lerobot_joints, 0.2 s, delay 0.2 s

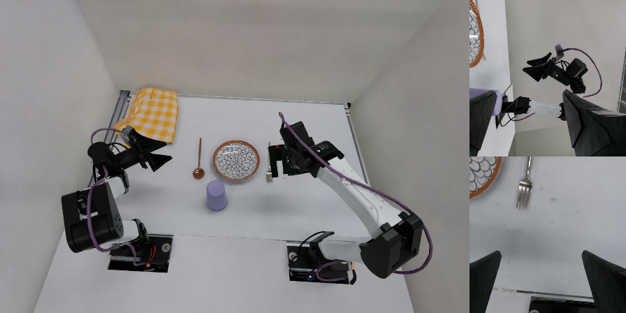R joints 31 72 66 -54 14 16, 253 -185 175, 52 6 -85, 19 -98 5, 93. L joints 24 74 21 55 78 -92, 271 237 219, 59 -80 0, 1 1 100, 79. Camera -174 -11 914, 53 1 -85, 6 -100 2
{"right_j1.pos": 31.4, "right_j2.pos": 71.7, "right_j3.pos": 65.7, "right_j4.pos": -54.2, "right_j5.pos": 13.5, "right_j6.pos": 16.2, "right_grip.pos": 97, "left_j1.pos": 24.4, "left_j2.pos": 74.3, "left_j3.pos": 21.1, "left_j4.pos": 55.2, "left_j5.pos": 78.2, "left_j6.pos": -92.5, "left_grip.pos": 82}

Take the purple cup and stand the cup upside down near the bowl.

{"right_j1.pos": 22.2, "right_j2.pos": 67.8, "right_j3.pos": 61.9, "right_j4.pos": -49.9, "right_j5.pos": 4.6, "right_j6.pos": 4.9, "right_grip.pos": 96, "left_j1.pos": 24.4, "left_j2.pos": 74.3, "left_j3.pos": 21.1, "left_j4.pos": 55.2, "left_j5.pos": 78.2, "left_j6.pos": -92.5, "left_grip.pos": 83}
